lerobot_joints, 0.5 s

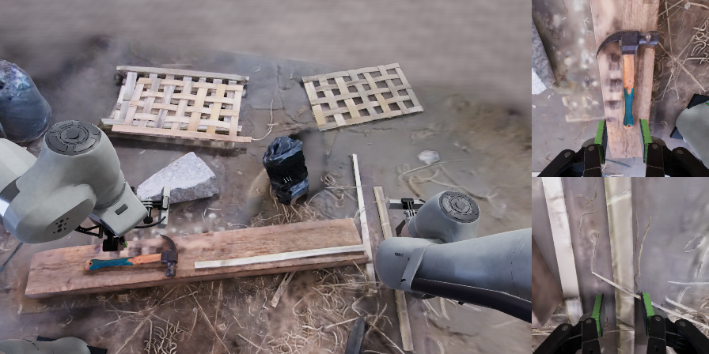R joints 25 7 -14 -158 7 163 -5, 378 -341 24, -2 1 -100, 19 -98 -1, 45. L joints -24 -32 0 -160 5 120 49, 285 297 198, -9 12 -99, -96 -26 6, 39. Camera 83 -51 950, 46 8 -88, 16 -99 0
{"right_j1.pos": 25.3, "right_j2.pos": 6.7, "right_j3.pos": -13.8, "right_j4.pos": -157.6, "right_j5.pos": 7.2, "right_j6.pos": 162.8, "right_j7.pos": -5.5, "right_grip.pos": 51, "left_j1.pos": -24.0, "left_j2.pos": -31.9, "left_j3.pos": -0.5, "left_j4.pos": -160.1, "left_j5.pos": 4.7, "left_j6.pos": 120.0, "left_j7.pos": 48.6, "left_grip.pos": 45}

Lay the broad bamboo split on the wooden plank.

{"right_j1.pos": 24.7, "right_j2.pos": 10.0, "right_j3.pos": -12.6, "right_j4.pos": -156.3, "right_j5.pos": 7.6, "right_j6.pos": 165.2, "right_j7.pos": -5.4, "right_grip.pos": 33, "left_j1.pos": -24.0, "left_j2.pos": -31.9, "left_j3.pos": -0.5, "left_j4.pos": -160.1, "left_j5.pos": 4.7, "left_j6.pos": 120.0, "left_j7.pos": 48.6, "left_grip.pos": 45}
